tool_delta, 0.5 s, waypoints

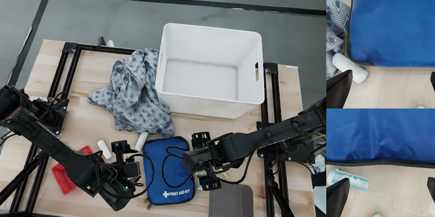R 134 786 97, -21 98 -3, -15 -1 99, 80. L -82 777 91, 51 81 29, 15 25 -96, 80. Camera 873, 1 93 36, 100 -2 0

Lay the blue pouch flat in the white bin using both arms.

R500500500500500500500 L490519507500500500500
